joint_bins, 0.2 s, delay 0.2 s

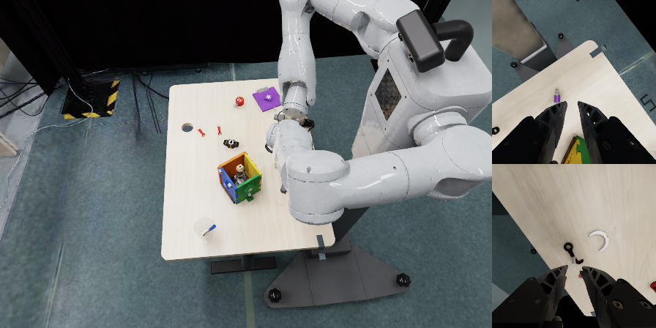R joints 0 -40 -53 -125 94 56 -31, 183 -251 72, -10 -24 -97, 92 -40 0, 27. L joints -8 -81 41 -106 12 -32 -53, 226 27 119, -20 15 -97, 57 82 1, 17. Camera 428 470 1071, -4 -50 -86, -100 9 0

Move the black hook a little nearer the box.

125 118 119 137 126 115 132 84 128 128 128 128 128 128 128 55
